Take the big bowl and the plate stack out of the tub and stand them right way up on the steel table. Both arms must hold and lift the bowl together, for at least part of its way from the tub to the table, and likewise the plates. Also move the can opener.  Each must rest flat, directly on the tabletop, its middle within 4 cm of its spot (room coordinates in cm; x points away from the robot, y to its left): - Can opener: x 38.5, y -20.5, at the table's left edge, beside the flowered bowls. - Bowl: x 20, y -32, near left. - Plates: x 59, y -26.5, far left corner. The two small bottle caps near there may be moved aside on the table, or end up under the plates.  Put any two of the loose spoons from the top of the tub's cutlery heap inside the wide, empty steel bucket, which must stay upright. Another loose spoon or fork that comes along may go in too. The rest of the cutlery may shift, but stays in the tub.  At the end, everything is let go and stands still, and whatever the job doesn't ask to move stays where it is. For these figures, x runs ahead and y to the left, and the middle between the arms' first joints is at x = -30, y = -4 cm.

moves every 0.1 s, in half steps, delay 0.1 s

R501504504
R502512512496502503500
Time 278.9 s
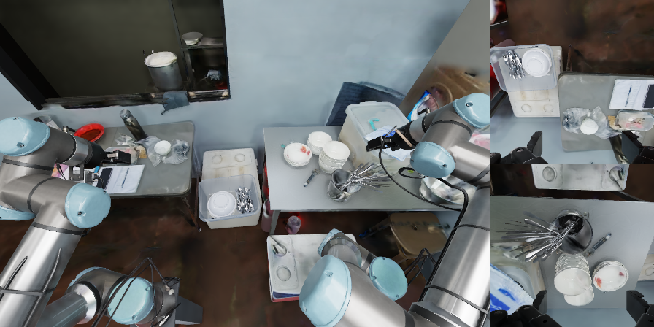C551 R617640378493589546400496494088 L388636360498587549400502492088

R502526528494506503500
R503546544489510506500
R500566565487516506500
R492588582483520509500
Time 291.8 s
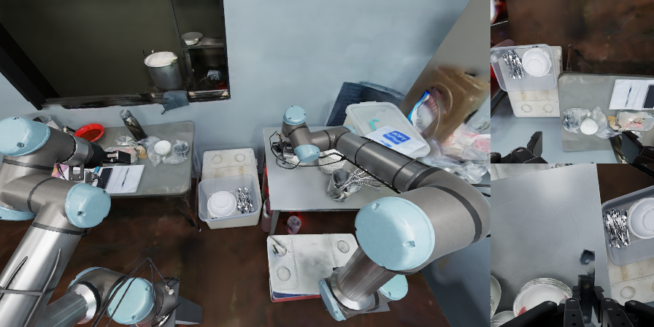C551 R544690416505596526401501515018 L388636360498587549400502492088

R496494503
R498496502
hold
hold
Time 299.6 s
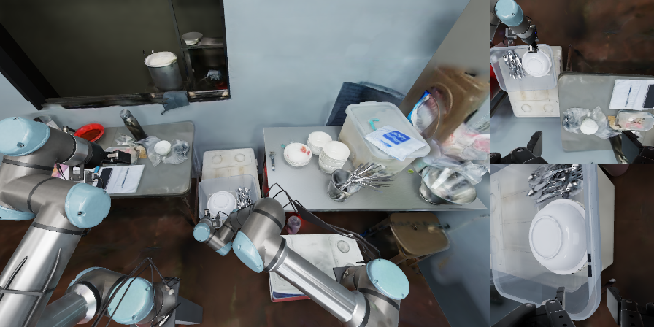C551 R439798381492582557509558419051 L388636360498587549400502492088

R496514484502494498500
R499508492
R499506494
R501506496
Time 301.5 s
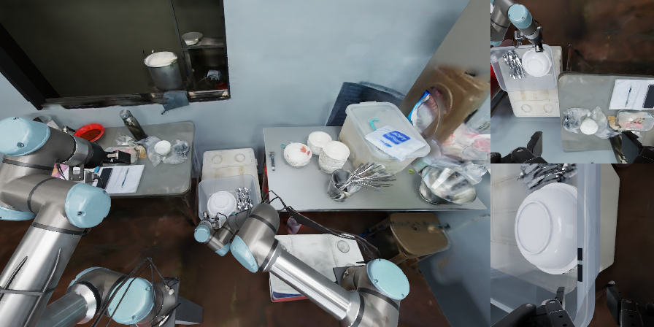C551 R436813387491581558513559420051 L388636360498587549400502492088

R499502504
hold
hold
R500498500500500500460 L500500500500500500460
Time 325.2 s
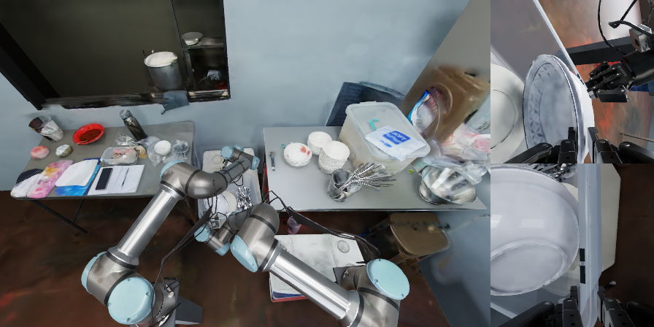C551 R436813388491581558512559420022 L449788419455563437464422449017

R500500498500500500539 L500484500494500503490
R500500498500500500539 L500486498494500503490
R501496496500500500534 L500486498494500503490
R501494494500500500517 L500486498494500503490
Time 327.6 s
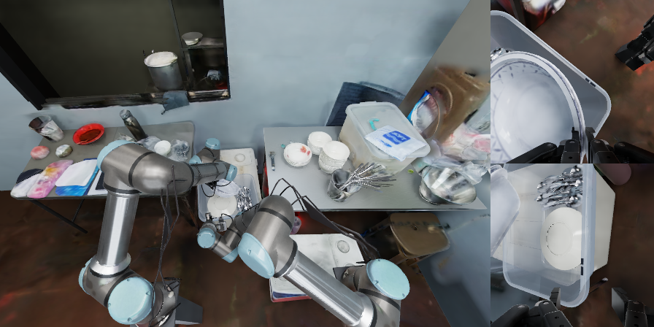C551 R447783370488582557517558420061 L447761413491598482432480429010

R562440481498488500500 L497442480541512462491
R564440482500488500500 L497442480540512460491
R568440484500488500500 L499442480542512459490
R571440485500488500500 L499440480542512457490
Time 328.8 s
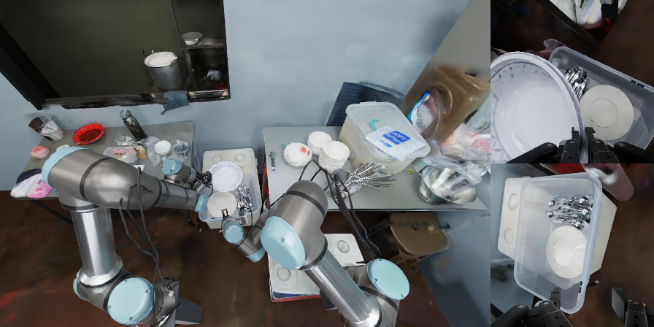C551 R471763366481583553529556423061 L447743406539588528431548446010

R514490500 L499488496509502493491
R508494501 L498494498
R504496499 L498496498
hold
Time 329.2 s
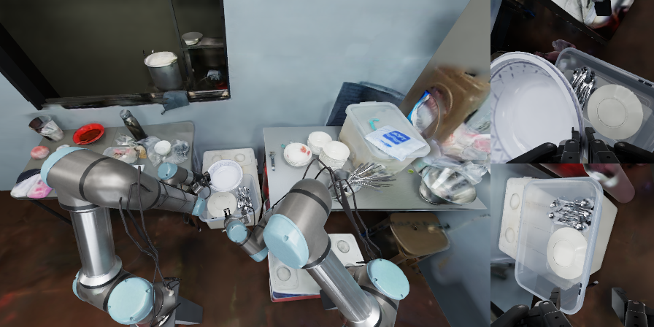C551 R473762366480583553531556423061 L447741405543585532432553450010

hold
hold
hold
hold
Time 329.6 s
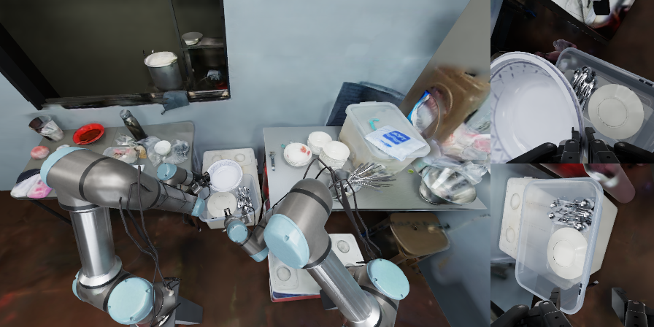C551 R473762366480583553531556423061 L447741405543584532432554450010

hold
R500484514498498500500
R507440545496490499500
R519380586493482497500
R538318622493472497500
R559278639493464497500
R553318609496470499500
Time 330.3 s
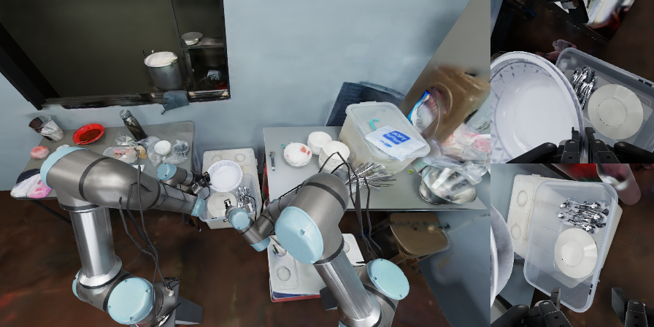C551 R475749374477584549536554424061 L447741405543584532432554450010

R561322596498472500500
R553360571500478500500
R539400547500484500500
R526438528500490500500
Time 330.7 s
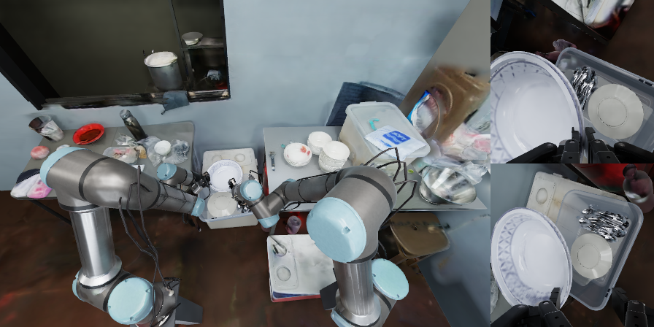C551 R481728387471585545545553429061 L447741405543584532432554450010

R514468514
R507486507
R505494503
hold
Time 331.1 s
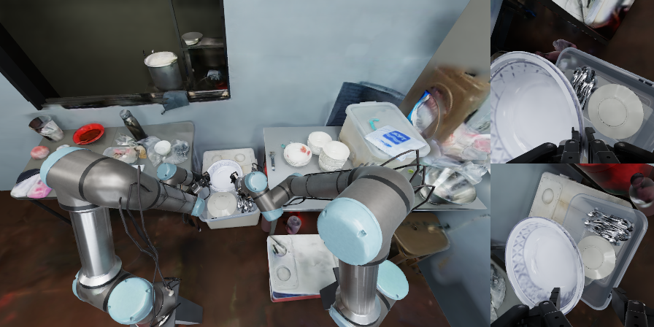C551 R484722390470585544547553430061 L447741405543584532432554450010

hold
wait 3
R492524515504500499500
R475576548513500494500
R463632576521500491500
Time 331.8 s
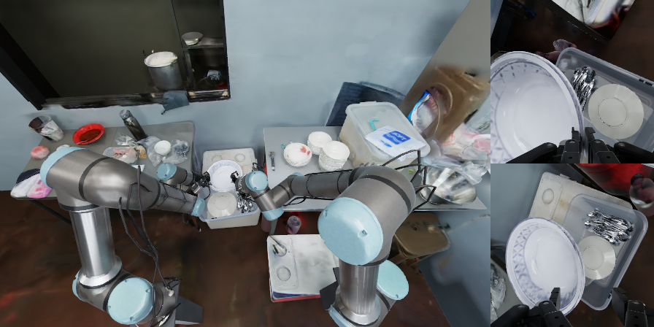C551 R484722390470584544548554430061 L447741405543584532432554450010

R460646581523500489500
R469620563517500491500
R480582539511500494500
R489546520506500497500
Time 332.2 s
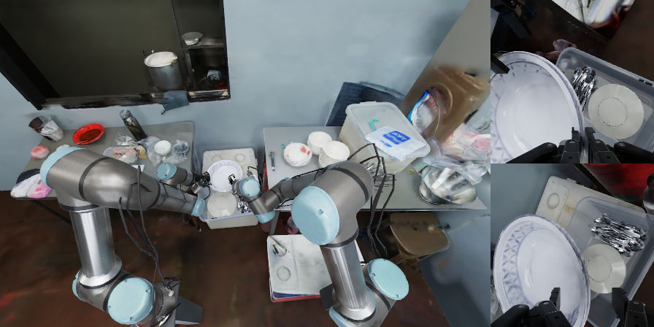C551 R480737399473582551550557435061 L447741405543584532432554450010

R493524509
R497510505
R496506503
hold
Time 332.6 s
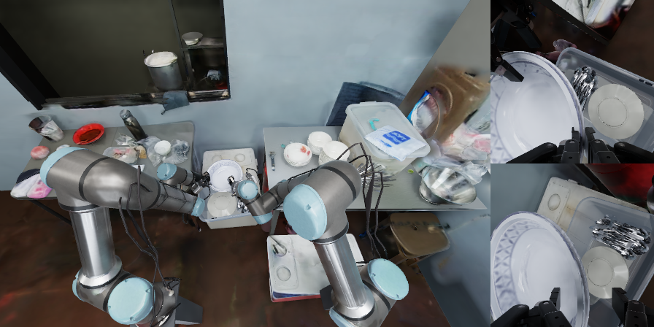C551 R479741401474581552550558436061 L447741405543584532432554450010

hold
hold
R500498500500500500460
R500498500500500500460
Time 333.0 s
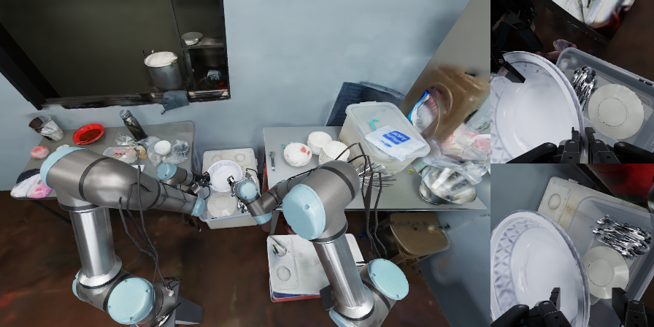C551 R479742401474581552550558436061 L447741405543584532432554450010

R502498500500500500460
hold
R502498500500500500460
R500498500500500500466
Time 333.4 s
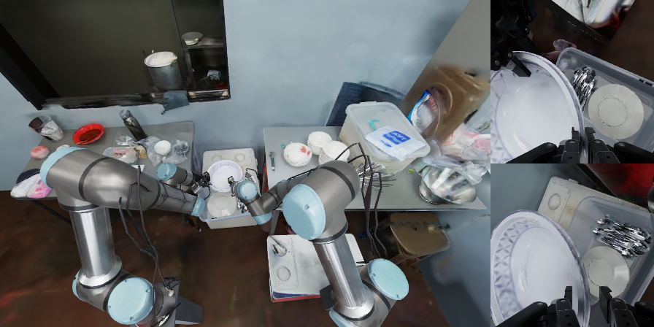C551 R479742401474581553550558436028 L447741405543584532432554450010

R502498500500500500479
R500500498500500500479
R500500500500500500486
R500500500500500500489
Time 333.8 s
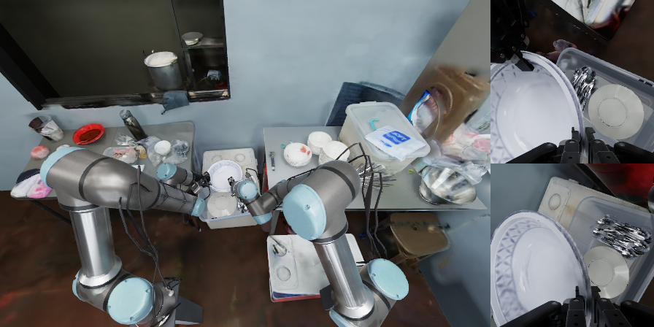C551 R479741401474581553550558436011 L447741405543584532432554450010

R500500500500500500489
R500500500500500500489
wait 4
R508488497 L508488499
R517478493 L516476496
R536448484 L534448487
R551424478 L552424480
R571396471 L571396471
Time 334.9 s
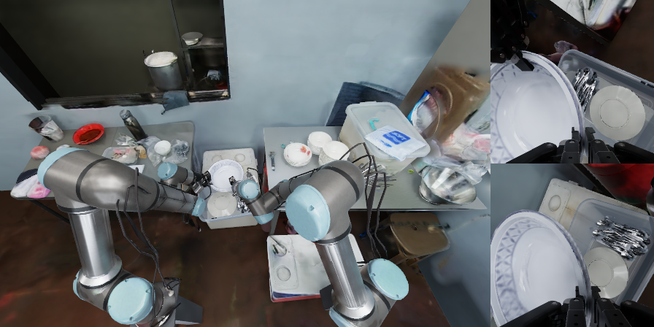C551 R481738400474581553550558436011 L449738404544584532432554450010

R584376465 L584374465
R595362459 L593360460
R601354457 L601352457
R578386466 L578386466
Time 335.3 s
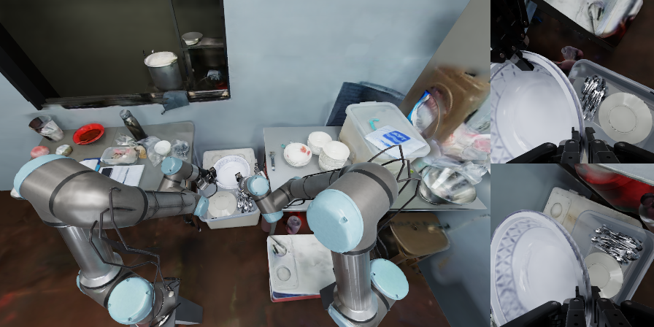C551 R491725396474581552550558436011 L459724401543584532432554450010

R570396469 L570394469
R565404472 L565404472
R553420478 L555418478
R546432481 L546432481
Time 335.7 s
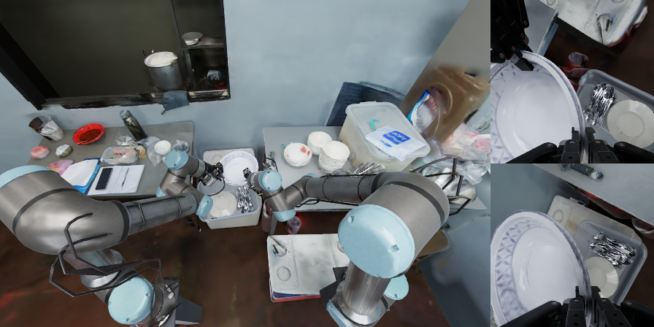C551 R500711392474581552550558436011 L468710397543584532432554450010

R530454487 L532452487
R517470493 L519470493
R510484497 L510484497
R504492499 L506492499
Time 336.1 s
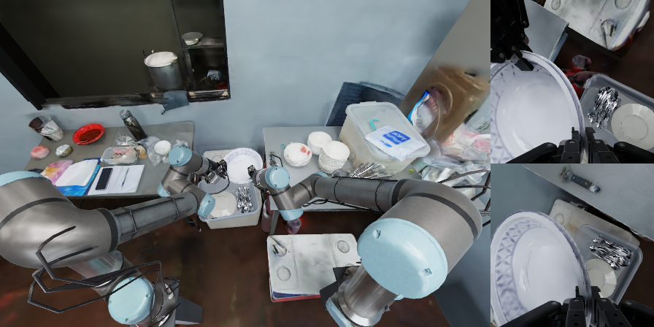C551 R504705390474581552550558436011 L472704395543584532432554450010

R502496500 L502496500
hold
hold
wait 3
L500500500500500500521
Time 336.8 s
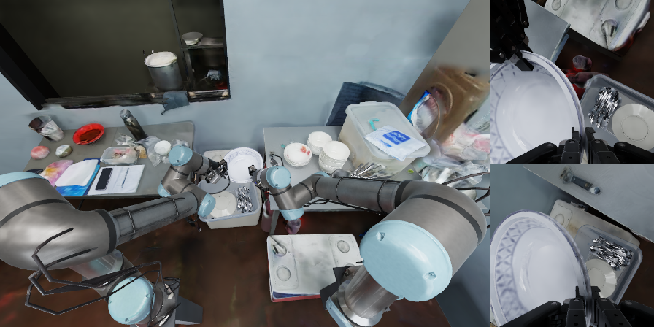C551 R505704390474581552550558436011 L473703395543584532432554450010

L500500500500500500521
L500500500500500500521
L500500500500500500521
L500500500498500500518
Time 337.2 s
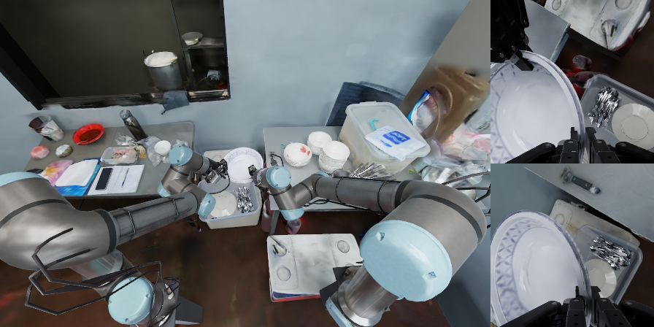C551 R505704390474581553550558436011 L473703395543584532432554450020

hold
hold
hold
hold
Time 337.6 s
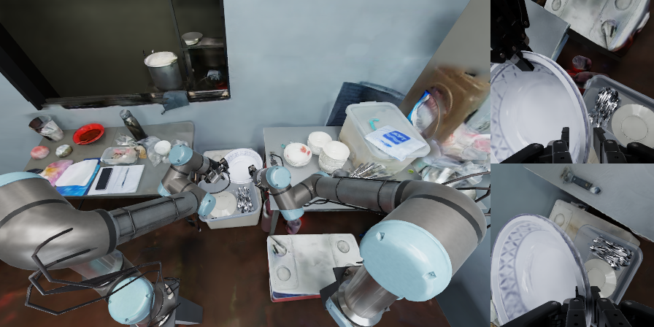C551 R505704390474581553550558436011 L473703395543584532432554450031

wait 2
L500500500
L500500498
L484470486
L468440476
L454412464
L445396458
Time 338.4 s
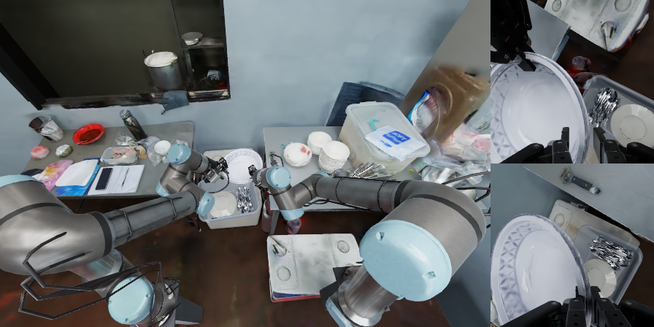C551 R505704390474581553550558436011 L471700394543585532432553449031

L450404465
L460416476
L474442486
L483462492
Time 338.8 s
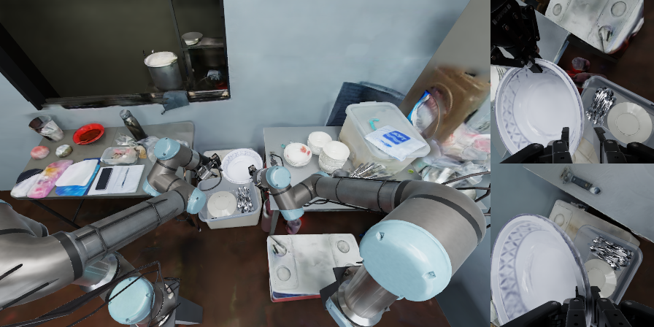C551 R505704390474581553550558436011 L465689389543585532432553449031

L491480495
L496488499
L498494498
hold
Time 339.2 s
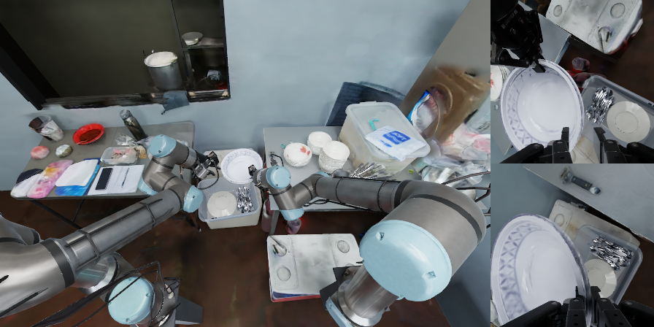C551 R505704390474581553550558436011 L464686389543585531432553449031

hold
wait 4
R512500500498508500490
R542502500494526501490
R587506497490550503490
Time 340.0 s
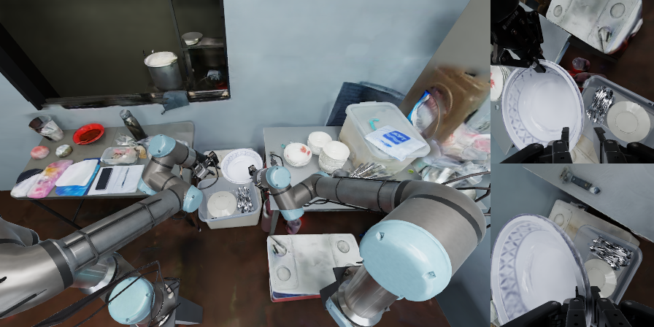C551 R505704390474581552550558435011 L464685389543585532432553450031

R628508493488572504490
R658510489489588506490
R661508484491590505490
R637506484493576505490
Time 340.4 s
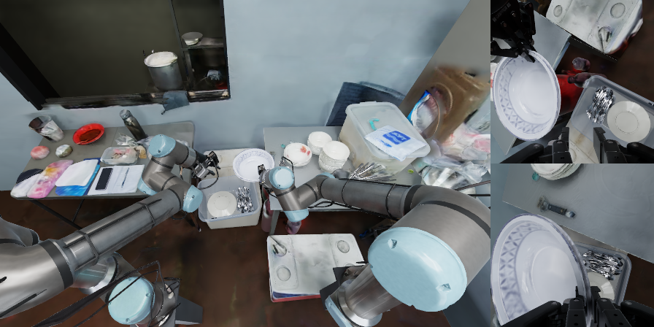C551 R518705390487583554530555422011 L464685389543584532432554450031

R597504487496552503490
R559504491498532500490
R534502495498516500490
R518502497500508500490
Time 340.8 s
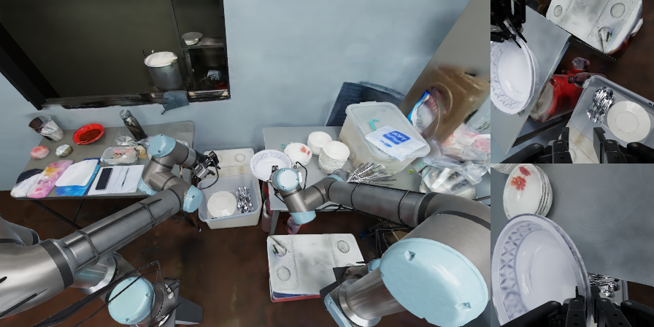C551 R531705388499584554509554416011 L464685389543584532432553450031

R510502499
R506502499
R504500499
hold
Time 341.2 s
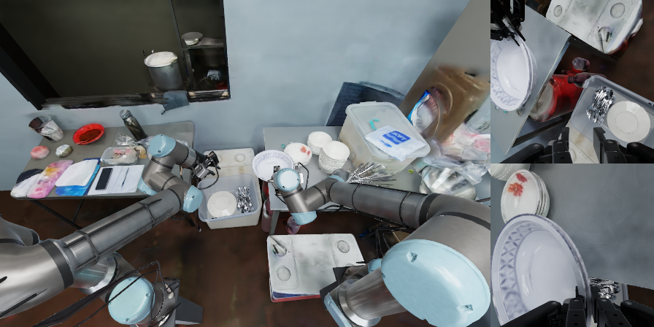C551 R532705388501584554507553416011 L464685389543585532432553450031

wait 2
R510512499500506500490
R542540494498524500490
R585576485500548502490
R625608471502570502490
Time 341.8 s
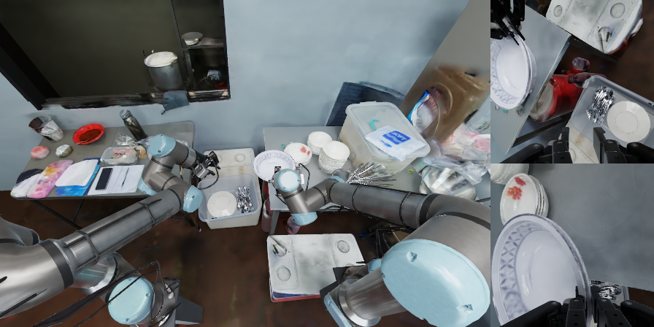C551 R534707388502584554503554416011 L464685389543585532432553450031

R654624459505584503490
R656618450507586503490
R633596454508572501490
R592564464506550501490
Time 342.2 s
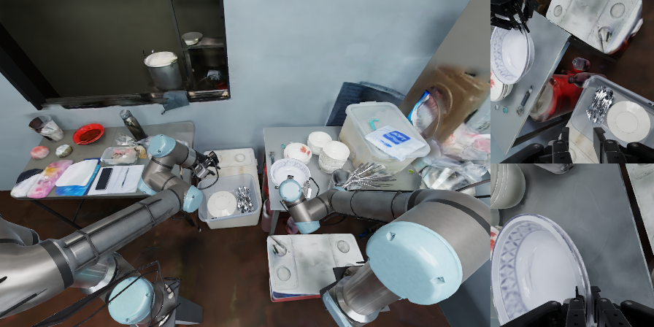C551 R551720384518584552476555420011 L464685389543585532432553450031

R555538478504530499490
R528520488502516500490
R513510494500508500490
R508506497
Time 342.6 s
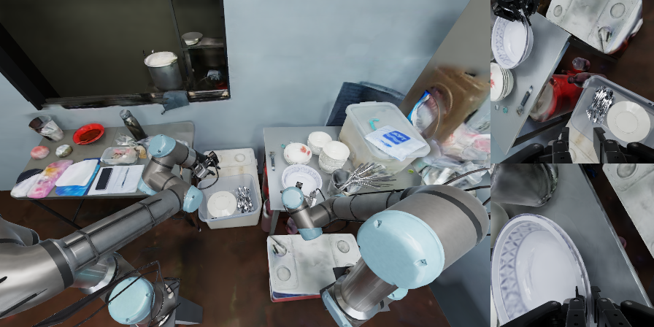C551 R559726380526583550464556426011 L464685389543585532432553450031

R504504497
R502504498
hold
hold
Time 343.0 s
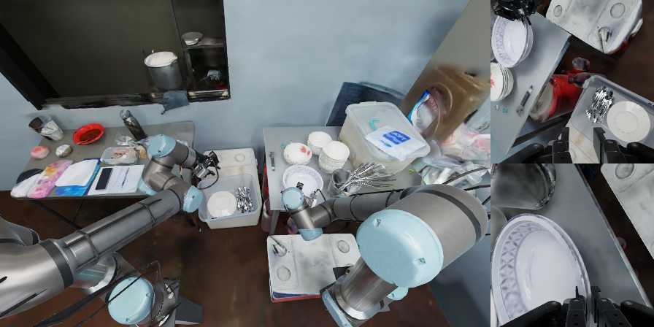C551 R560726380527583549462556426011 L464685389543585532432553450031

hold
R498502500
R498502500
R498504500
R498504502
R498506502
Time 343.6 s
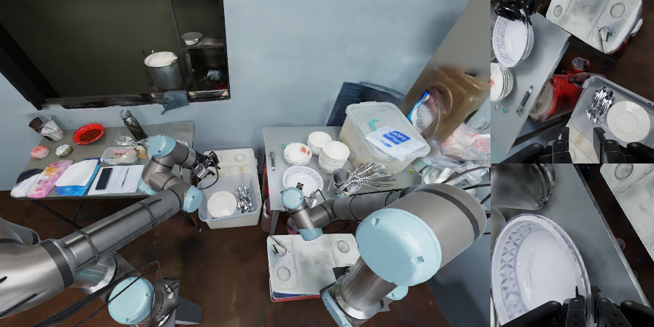C551 R560727380527583549463556426011 L464685389543585532432553450031

R498506500
R500508500
R500508500
R500508500
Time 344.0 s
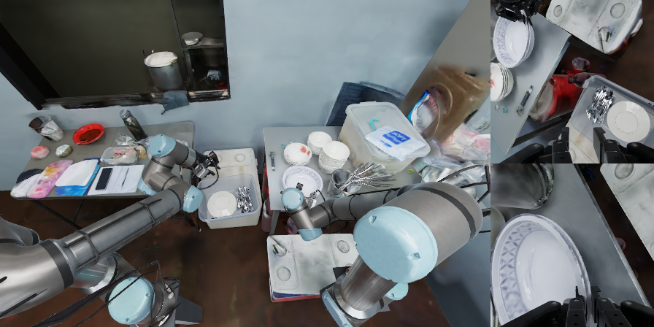C551 R560728380527583549463556426011 L464685389543585532432553450031

R500506500
R500506500
R500506500
R500508500
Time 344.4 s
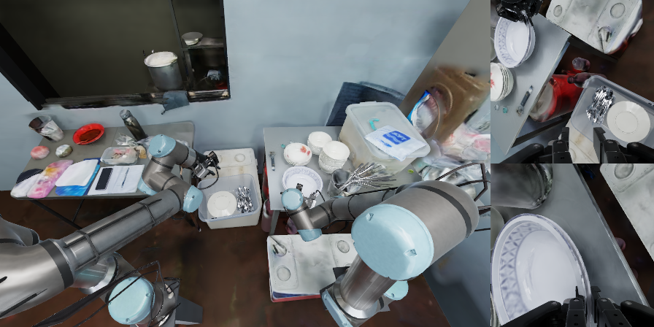C551 R560729380527583549463556426011 L464685389543585532432553450031

R500508500
R500508500
R500508500
R500508500
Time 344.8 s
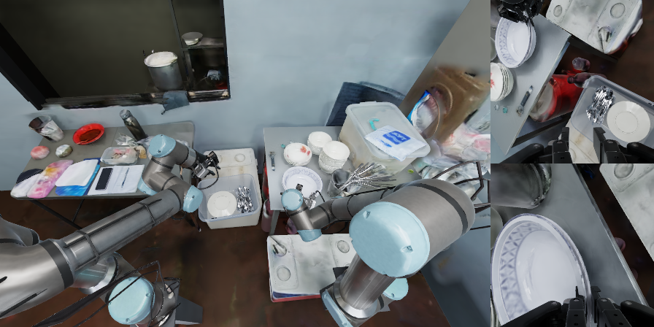C551 R560730380527583549463556426011 L464685389543585532432553450031

R500508500
R500508500
R500506500
R500506500
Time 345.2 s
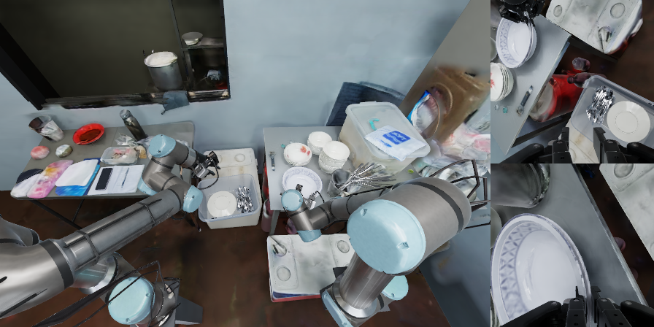C551 R560731380527583549463556426011 L464685389543585532432553450031

R500508500
R500508500
R500508498
R500508498
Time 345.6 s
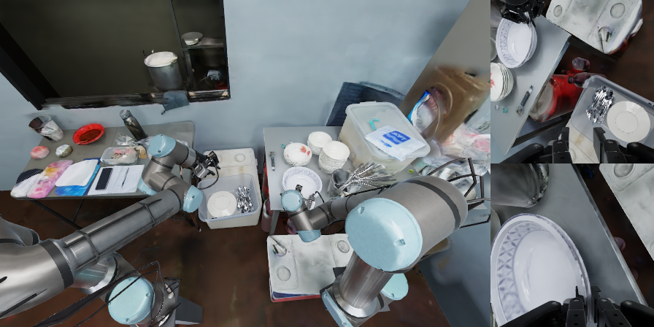C551 R560731380527583549463556426011 L464685389543585532432553450031

R500508498
R500500500
hold
hold
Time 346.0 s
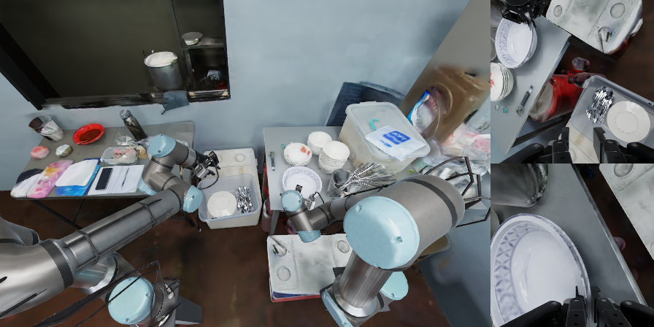C551 R560732380527583550463556426011 L464685389543585532432553450031

hold
R500498500500500500515
R500498502500500500515
R498498502502500500515
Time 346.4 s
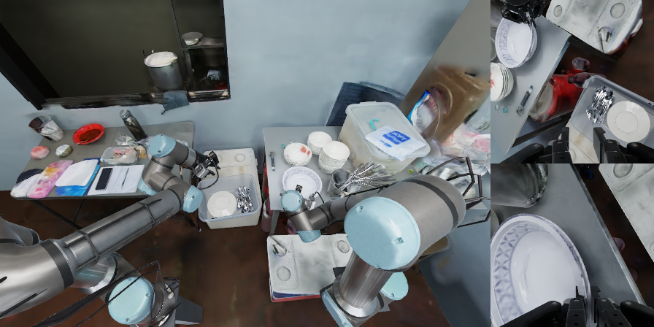C551 R560732380527583549463556426011 L464685389543585532432553450031

R498498502502500500515
R500500502502500500512
hold
hold
